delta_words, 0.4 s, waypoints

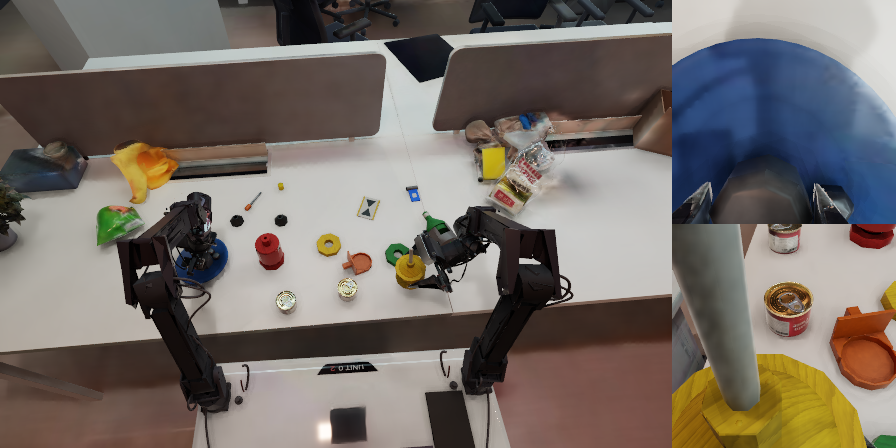R 170 817 412, -86 48 -18, -20 0 98, 74. L -409 877 493, -30 95 3, 10 0 99, 48. Camera 913, -2 82 57, 100 2 0

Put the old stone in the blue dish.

R right 0 tipaway 0 close 41 L left 1 up 2 tipaway 0 open 20
